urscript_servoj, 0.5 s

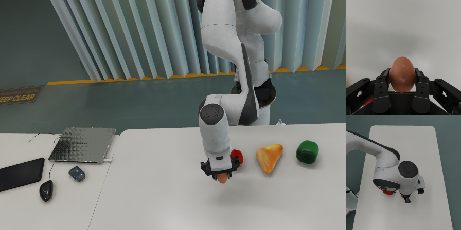R joints -30 33 16 -104 -12 135 -60, 624 -177 87, 0 0 -100, 12 -99 0, 39. Camera 1228 -120 1028, -69 -20 -70, -7 98 -20
servoj([-0.5276, 0.5813, 0.2751, -1.8175, -0.2127, 2.3639, -1.0511])
rq_move(137)

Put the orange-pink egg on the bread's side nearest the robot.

servoj([-0.5337, 0.4878, 0.2942, -1.9350, -0.1987, 2.3894, -1.0346])
rq_move(254)
